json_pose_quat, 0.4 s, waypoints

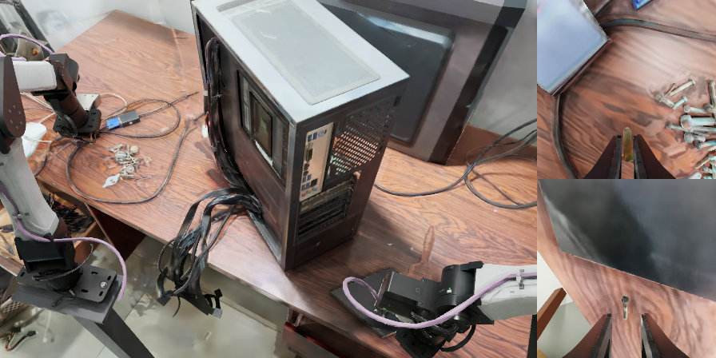R 34 -238 24, -1 0 -100, 81 -59 0, 18. L 353 602 62, 19 5 -98, 21 -98 -1, 7. Camera -244 -18 827, 60 14 -79, 23 -97 0
{"right": {"position": [0.034, -0.238, 0.024], "rotation": [0.000, 0.892, 0.452, -0.005], "gripper": 0.018}, "left": {"position": [0.353, 0.602, 0.062], "rotation": [0.015, -0.990, -0.106, -0.096], "gripper": 0.007}}

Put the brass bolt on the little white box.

{"right": {"rotation": [0.002, 0.892, 0.452, -0.006]}, "left": {"position": [0.402, 0.672, 0.050], "rotation": [0.028, -0.969, -0.209, -0.127], "gripper": 0.000}}
